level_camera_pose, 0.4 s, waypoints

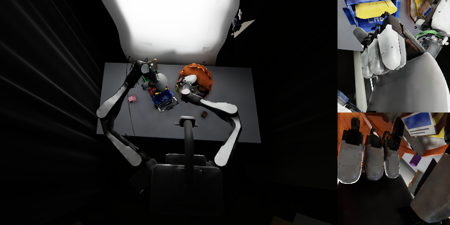R 182 1136 553, 0 100 1, -21 1 -98, 59, tips 29 118 76, 32 34 83, 25 75 10, 40 75 -2, 55 74 -17. L -101 980 477, -44 76 -48, 86 51 3, 48, tips 33 -111 72, 34 -38 74, 16 -73 11, 30 -72 -4, 44 -72 -18. Camera 1192, 1 95 31, 100 -2 0
R546784388500600501479501402059t500500500i500500500m500500500r500500500l500500500 L475745369456576452586551503048t500500500i500500500m500500500r500500500l500500500

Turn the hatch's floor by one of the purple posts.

R545785388500600500479500402023t502490499i501508498 L475745369456576452586551503053t500501500
